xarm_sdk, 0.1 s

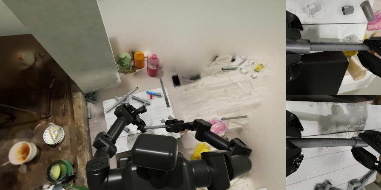R 315 -150 142, 21 58 -79, 97 0 25, 20. L 313 23 137, -44 -50 -75, -86 0 51, 29. Camera 57 43 1509, 37 -2 -93, -9 -100 -1
right.set_servo_cartesian([314.6, -150.2, 142.3, 162.2, -34.0, 100.4])
right.set_gripper_position(211)
left.set_servo_cartesian([312.8, 23.0, 137.3, 145.8, -25.6, -73.8])
left.set_gripper_position(302)

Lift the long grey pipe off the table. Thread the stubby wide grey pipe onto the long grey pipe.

right.set_servo_cartesian([314.6, -150.2, 142.3, 162.3, -33.9, 100.4])
right.set_gripper_position(1)
left.set_servo_cartesian([313.5, 19.5, 138.1, 145.8, -25.5, -73.8])
left.set_gripper_position(0)
